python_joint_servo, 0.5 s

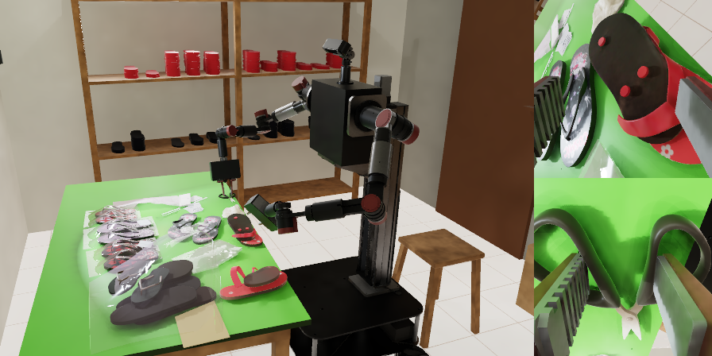R joints 141 -45 -137 -84 -100 -89 -60, 397 -379 17, 1 35 -93, -100 5 1, 30. L joints -119 -58 145 -77 73 -50 -44, 433 139 119, 3 -86 -50, -64 37 -67, 53. Camera 953 1674 868, -33 -88 -34, -94 35 0
right.servo_j([2.457, -0.794, -2.395, -1.458, -1.747, -1.548, -1.039])
right.gripper.move(0.030)
left.servo_j([-2.081, -1.004, 2.536, -1.349, 1.268, -0.871, -0.766])
left.gripper.move(0.053)

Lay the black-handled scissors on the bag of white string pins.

right.gripper.move(0.004)
left.servo_j([-2.072, -1.002, 2.535, -1.349, 1.265, -0.871, -0.764])
left.gripper.move(0.052)
